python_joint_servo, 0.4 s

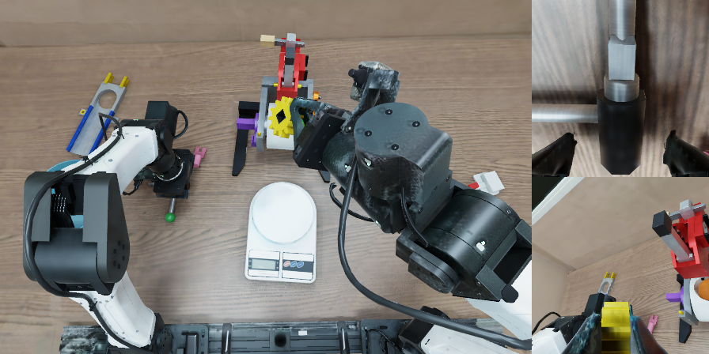R joints 45 69 78 -31 14 49, 304 -22 403, 83 45 -34, 14 -75 -65, 16. L joints -2 114 70 -47 5 -86, 340 220 21, -2 -9 -100, 99 -11 -1, 52. Camera 65 26 792, 35 0 -94, -3 -100 -1
right.servo_j([0.781, 1.196, 1.354, -0.534, 0.252, 0.854])
right.gripper.move(0.016)
left.servo_j([-0.041, 1.996, 1.221, -0.819, 0.095, -1.501])
left.gripper.move(0.052)

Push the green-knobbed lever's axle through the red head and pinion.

right.gripper.move(0.000)
left.servo_j([-0.043, 1.998, 1.221, -0.817, 0.095, -1.502])
left.gripper.move(0.012)
